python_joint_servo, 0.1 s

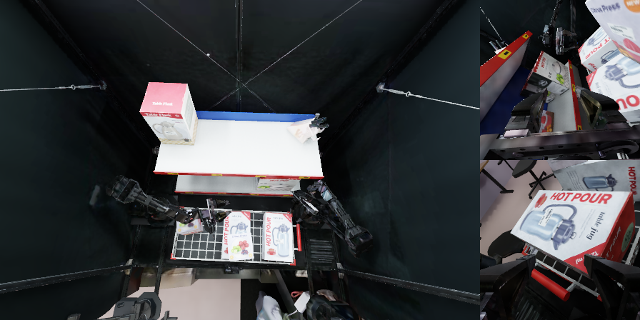R joints -68 -50 62 51 108 -78, -52 -317 215, -67 54 -51, 74 45 -50, 55. L joints -22 -15 43 -66 -42 110, -30 41 287, 28 -95 -13, -60 -7 -80, 55. Camera -216 -6 1286, 41 -1 -91, 2 -100 2
right.servo_j([-1.190, -0.878, 1.077, 0.898, 1.877, -1.366])
right.gripper.move(0.055)
left.servo_j([-0.377, -0.258, 0.749, -1.159, -0.734, 1.917])
left.gripper.move(0.055)

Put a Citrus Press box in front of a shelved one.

right.servo_j([-0.962, -0.865, 1.085, 1.005, 1.710, -1.185])
left.servo_j([-0.455, -0.294, 0.805, -1.144, -0.785, 1.882])
